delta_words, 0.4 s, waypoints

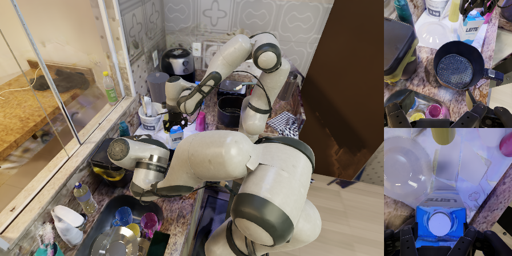R -92 874 949, -1 100 0, 97 1 26, 70. L -198 761 615, 4 85 53, 99 -8 6, 89. Camera 1031, 0 66 75, 100 0 0

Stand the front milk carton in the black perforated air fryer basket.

R right 1 up 57 near 1 tipright 1 close 39 L right 5 down 20 away 10 tipaway 5 cw 2 tipleft 1
